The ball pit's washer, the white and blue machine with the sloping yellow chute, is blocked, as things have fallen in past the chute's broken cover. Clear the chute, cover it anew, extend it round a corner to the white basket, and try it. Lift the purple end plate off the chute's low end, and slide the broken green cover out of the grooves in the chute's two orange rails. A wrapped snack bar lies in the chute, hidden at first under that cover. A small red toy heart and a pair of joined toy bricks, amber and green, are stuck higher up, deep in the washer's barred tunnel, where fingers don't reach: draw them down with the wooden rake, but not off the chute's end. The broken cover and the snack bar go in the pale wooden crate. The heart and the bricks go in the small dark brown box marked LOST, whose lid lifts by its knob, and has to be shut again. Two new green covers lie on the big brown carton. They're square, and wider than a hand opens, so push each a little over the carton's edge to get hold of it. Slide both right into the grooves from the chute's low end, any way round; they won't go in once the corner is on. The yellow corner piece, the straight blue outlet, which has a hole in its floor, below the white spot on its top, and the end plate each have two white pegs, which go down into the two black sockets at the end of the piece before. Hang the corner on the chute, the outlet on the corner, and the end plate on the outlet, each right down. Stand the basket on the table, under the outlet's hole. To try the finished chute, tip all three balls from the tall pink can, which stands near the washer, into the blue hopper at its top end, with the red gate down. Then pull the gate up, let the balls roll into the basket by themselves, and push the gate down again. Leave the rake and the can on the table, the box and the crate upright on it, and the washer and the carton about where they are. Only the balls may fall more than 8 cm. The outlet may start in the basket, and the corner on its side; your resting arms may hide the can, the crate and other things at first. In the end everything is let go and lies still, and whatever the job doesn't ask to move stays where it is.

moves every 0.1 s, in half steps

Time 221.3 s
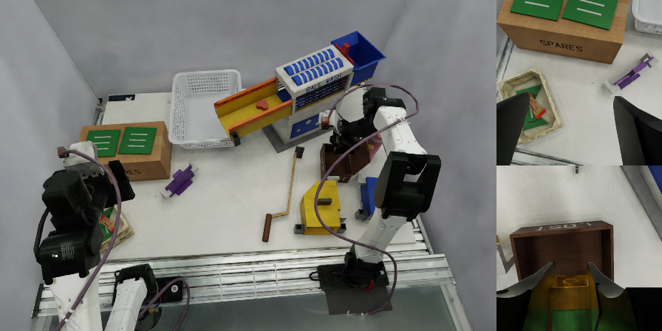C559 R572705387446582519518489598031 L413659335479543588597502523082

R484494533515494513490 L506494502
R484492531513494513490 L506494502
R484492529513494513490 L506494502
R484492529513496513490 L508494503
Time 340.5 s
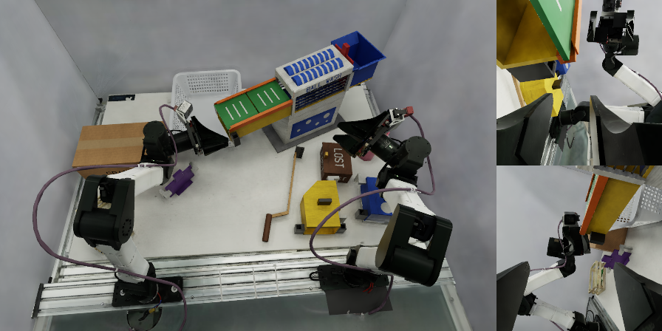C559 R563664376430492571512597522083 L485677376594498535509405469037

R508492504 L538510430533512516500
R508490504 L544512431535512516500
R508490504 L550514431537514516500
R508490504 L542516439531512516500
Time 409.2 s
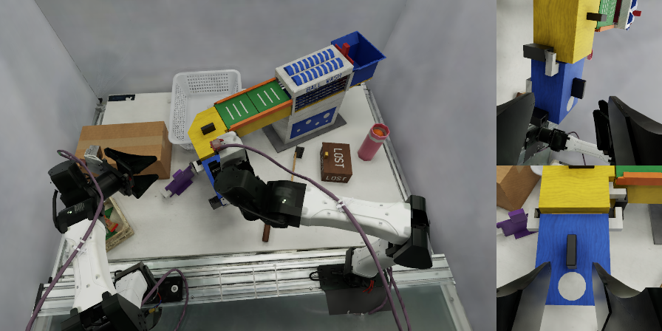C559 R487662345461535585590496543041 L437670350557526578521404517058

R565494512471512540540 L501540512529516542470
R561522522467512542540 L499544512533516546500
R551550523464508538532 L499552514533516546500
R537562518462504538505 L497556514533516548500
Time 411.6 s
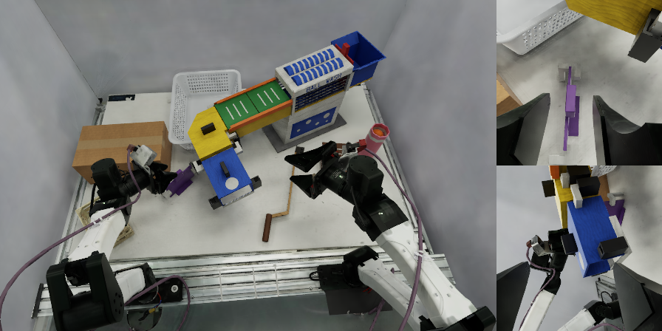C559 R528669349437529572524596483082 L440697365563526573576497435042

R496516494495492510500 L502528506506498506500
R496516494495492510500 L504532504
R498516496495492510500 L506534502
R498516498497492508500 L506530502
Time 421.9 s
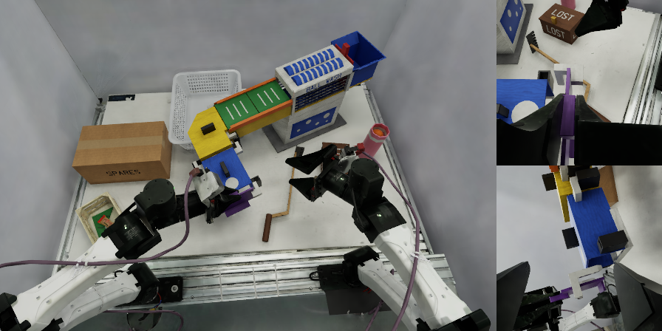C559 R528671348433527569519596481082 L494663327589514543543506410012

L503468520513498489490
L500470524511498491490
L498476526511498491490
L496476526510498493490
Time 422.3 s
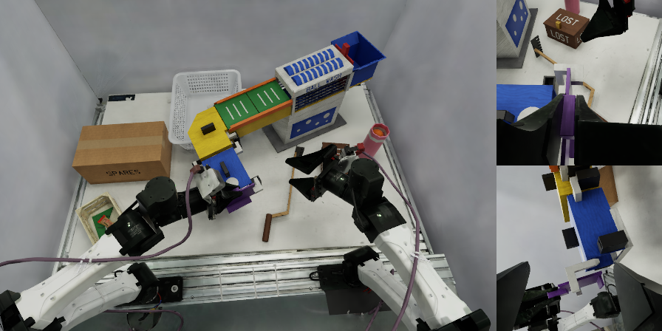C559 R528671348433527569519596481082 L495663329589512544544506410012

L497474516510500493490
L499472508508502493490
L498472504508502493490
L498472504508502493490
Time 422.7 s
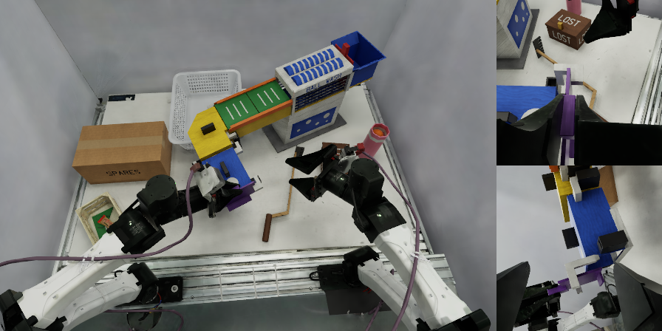C559 R528671348433527569519596481082 L495663331589512545544506411012

L498472506508502493490
L498472504508502493490
L498474504508500493490
L498474504508500493490
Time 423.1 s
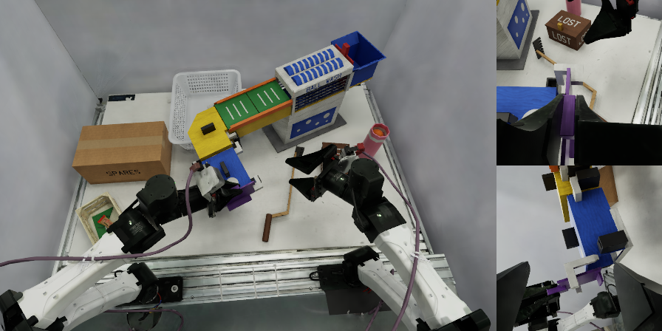C559 R528671348433527569519596481082 L495663331589511544544506410012

L498474504508500495490
L498474504508500495490
L498476504508500495490
L498476504508500495490
L498476504508500495490
L498476504508500495490
L498476504508500495490
L498476504508500495490
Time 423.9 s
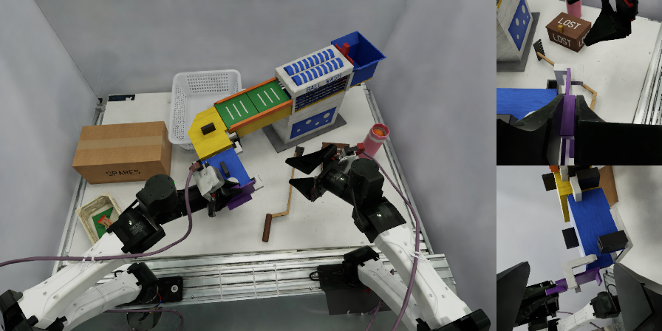C559 R528671348433527569519596481082 L495662331589510545544507410012

L496480504506500494490
L496482502504500496490
L498486500
L498488498
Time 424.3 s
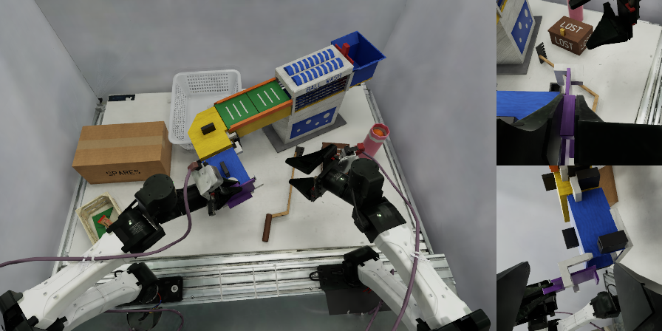C559 R528671348433527569519596481082 L495661332589509545544507411012

L498488498
L498488498
L498488498
L498488498
L498488498
L496490506
L493492512502500500490
L493494512
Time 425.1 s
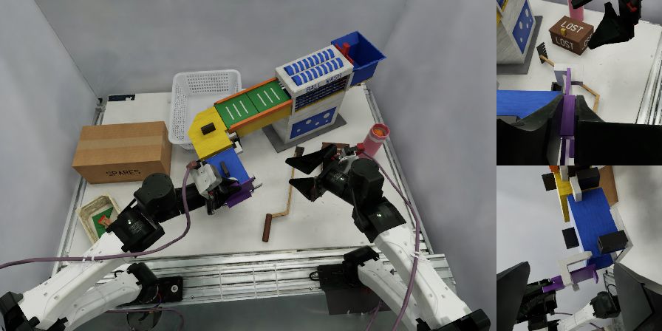C559 R528671348433527569519596481082 L494661332589509545545507411012

L497498512502500502490
L501502512500502504490
L501504514
L503506514
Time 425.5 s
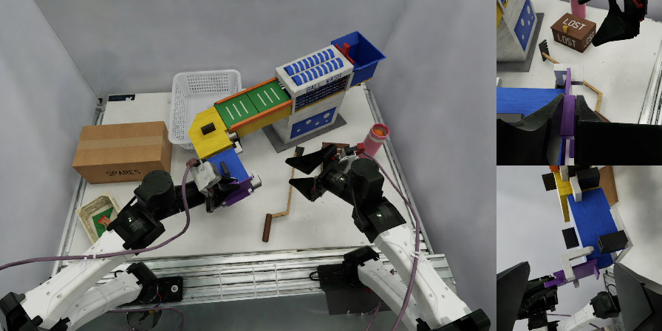C559 R528671348433527569519596481082 L493663334589510545545507411012

L503500508
L504494504
L504494502
L504494504
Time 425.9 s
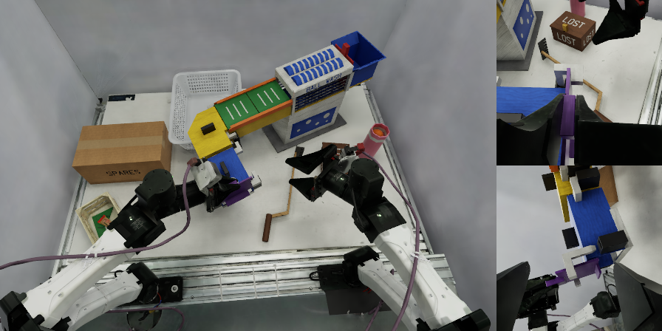C559 R528671348433527569519596481082 L493663334589511545544506411012

L504494504
L502494504
L502494504
L502494504
L502494504
L502494504
L502494504
L502494504
L502492502
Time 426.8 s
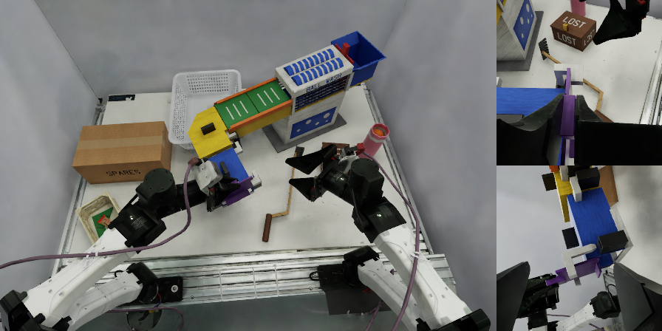C559 R528671348433527569519596481082 L494663335589511545544507411012

L502492502
L502494500
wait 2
L502502502498500502490
L504508504
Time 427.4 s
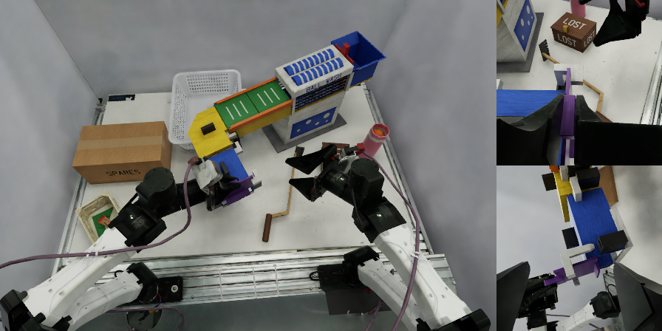C559 R528671348433527569519596481082 L494662335589511544544507410012

L504514506496500504490
L504518506494498504490
L504520506494498506490
L503520508494498506490
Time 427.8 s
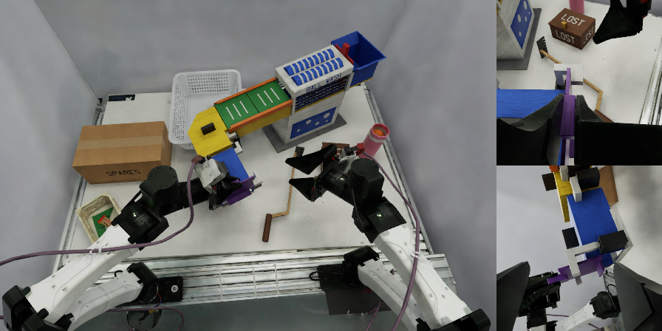C559 R528671348433527569519596481082 L495664336589513544543506410012

L503520508494498506490
L503522508494498506490
L503526508494498506490
L503530508492498505490
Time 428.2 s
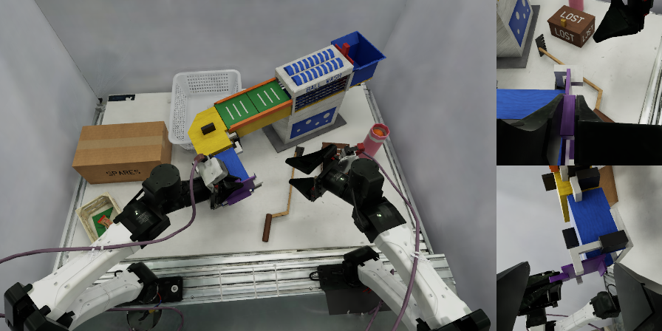C559 R528671348433527569519596481082 L495665336589515543543505410012

L503534508494498506490
L503538508494498506490
L502536506498498504490
L500540506
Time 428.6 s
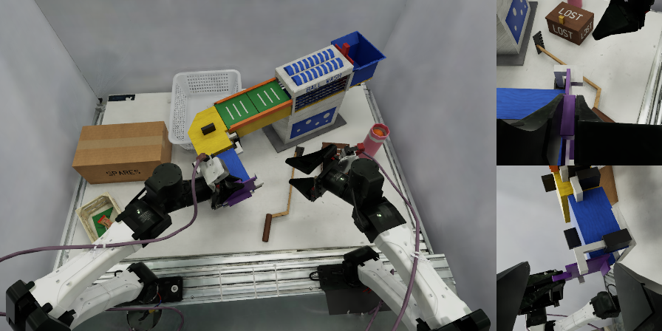C559 R528671348433527569519596481082 L496666337589516543543504410012

L500542506
L500500500500500500490
hold
hold
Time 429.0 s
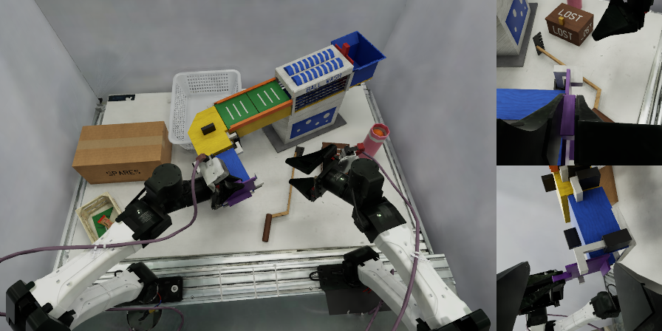C559 R528671348433527569519596481082 L496666336589515543542504410012

hold
L500508500
L500516502
L500524502500500500490
L500530502
L500538502500498498490
L500544502
L500544502
L502548504
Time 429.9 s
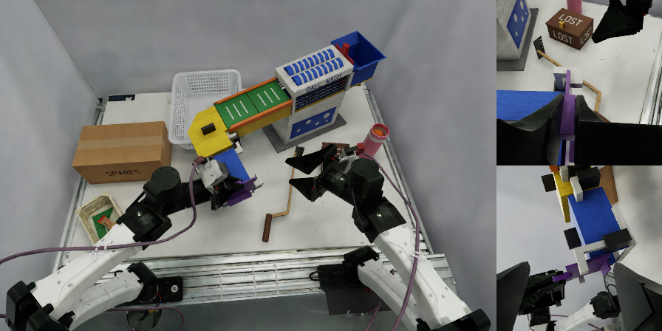C559 R528671348433527569519596481082 L496666336590512543542505410012

L502556504
L502556504496498506490
L500562504496498506490
L500568504494498508490
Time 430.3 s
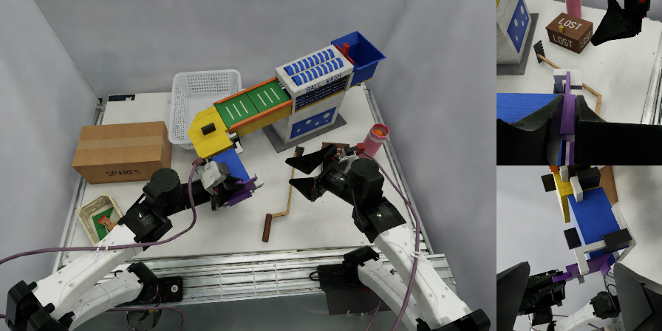C559 R528671348433527569519596481082 L496666336590509542542506409012

L500568504492496507490
L500566504491496509490
L498564504489496509490
L498564504489496511490
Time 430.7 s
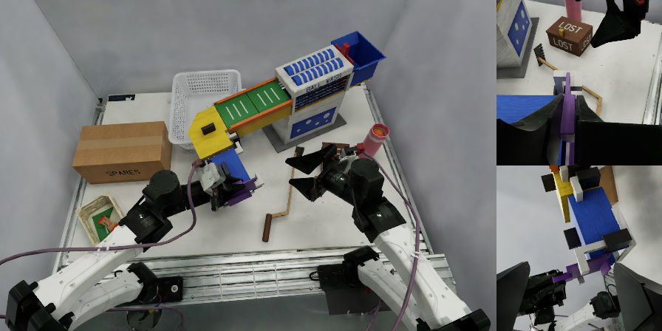C559 R528671348433527569519596481082 L497666336591507542541507409012

L498566504489496511490
L498564504489496511490
L498564504489496511490
L498564504489496511490
L496564506489496509490
L496564506492496507490
L496564506492496505490
L496566506492496503490
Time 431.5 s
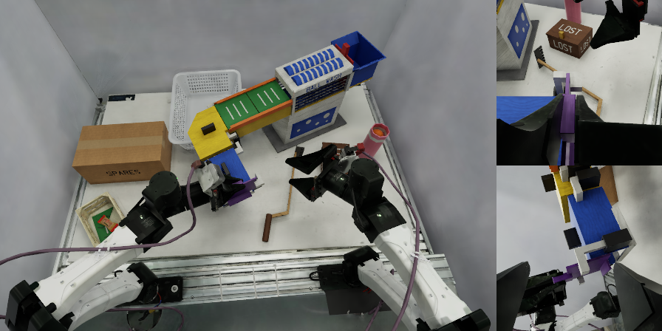C559 R528671348433527569519596481082 L497666336591505542541508409012

L496566506492496503490
L496566506492496503490
L496564506492496503490
L496564506490496503490
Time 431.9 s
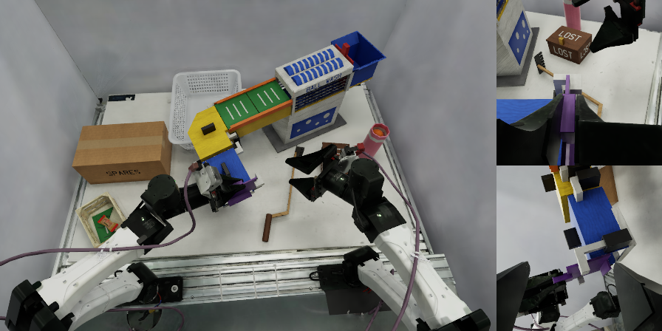C559 R528671348433527569519596481082 L497666336591500541541508409012

L496566506490496503490
L496566506490494505490
L496564506490494507490
L496566506487494509490
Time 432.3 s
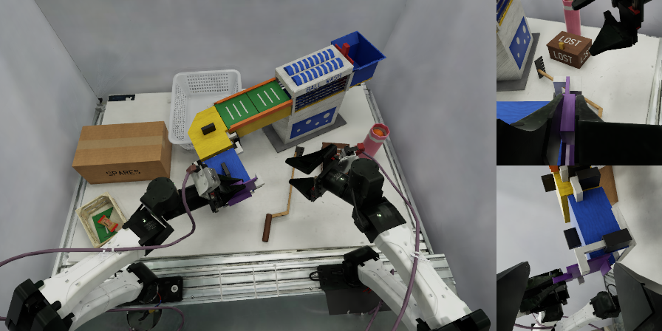C559 R528671348433527569519596481082 L497666336591497541541508409012

L496566506487494509490
L494566508487494511490
L494566506487494511490
L496566506485494511490
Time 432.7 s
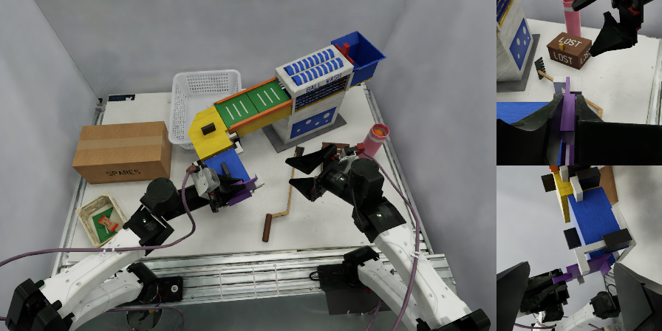C559 R528671348433527569519596481083 L497666336591496541541508409012

L496566506485494511490
L496568508485494511490
L494566508485494511490
L494566506487494509490
L496566506488494507490
L496568506490496505490
L496568508490496503490
L496568508490496503490
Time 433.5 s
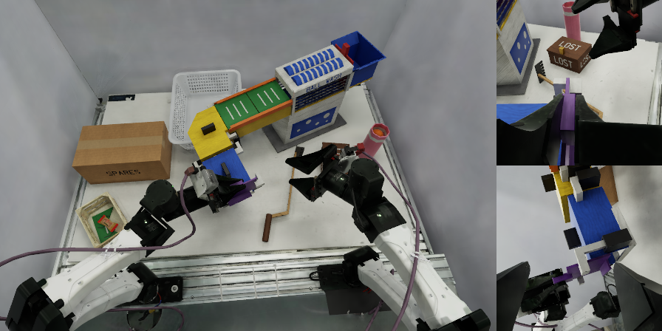C559 R528671348433527569519596481083 L497666336591493540541509409012

L496568508490496503490
L494568508488494503490
L494570508488494505490
L494570508488494505490
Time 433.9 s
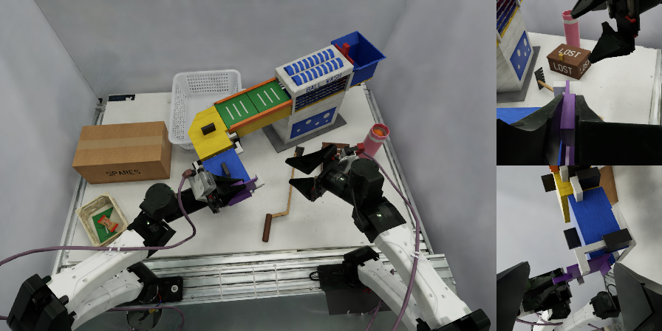C559 R528671348433527569519596481083 L497666336591488539540509409012

L494570508488494505490
L494570508486494507490
L493570510483492509490
L493570510481492511490
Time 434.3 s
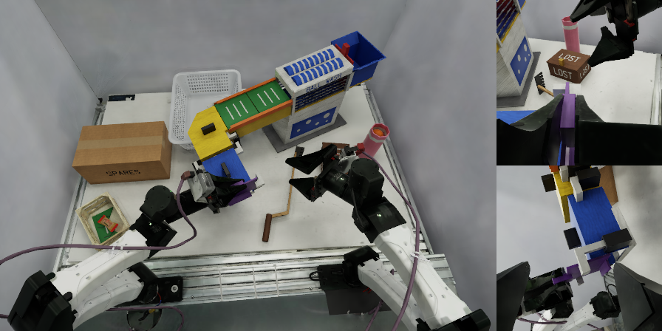C559 R528671348433527569519596481083 L497666336591485538540510409012

L493576510481492513490
L493580510481492515490
L493580510479492515490
L493580510479492515490
L493580512479492515490
L489552509486494507490
L484500501495498492490
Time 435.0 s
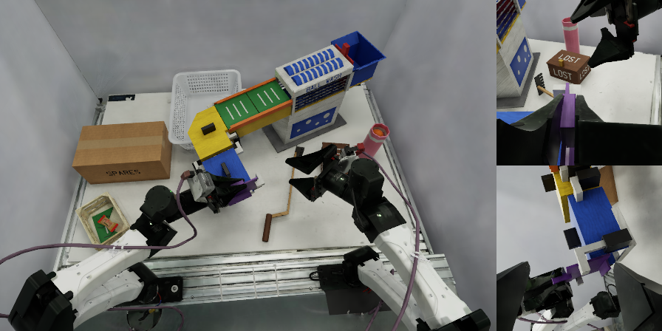C559 R528671348433527569519596481083 L497665336591484538540509409012

L478472497501502484490
L480476497501500486490
L484482495503500490490
L488490495502498494490
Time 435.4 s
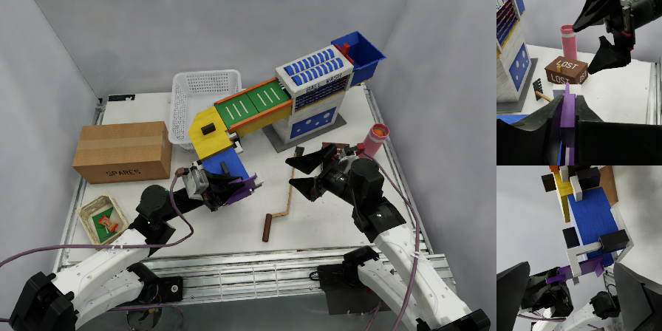C559 R528671348433527569519596481083 L496663336591480537539507408012

L490496497502496496490
L490498497500496496490
L490500499500496496490
L490500499500496496490
L490500499
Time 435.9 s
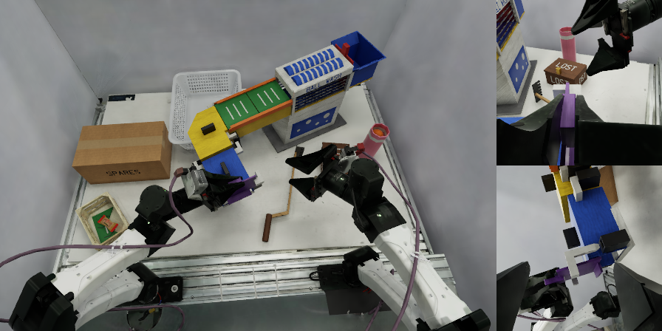C559 R528671348433527569519596481083 L496662336591479536538507408012

L490502499
L490502499
L490504499
L490502499
L490502499
L490502499
L490504499
L490504499
L490504501
L492508501
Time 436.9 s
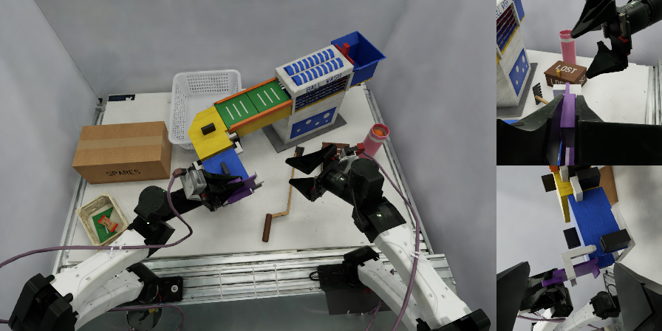C559 R528671348433527569519596481083 L496661335591478536538507408012

L492510503
L492510503
L492510503
L492510503
L492510503
L494510504
L494512504
L496512504
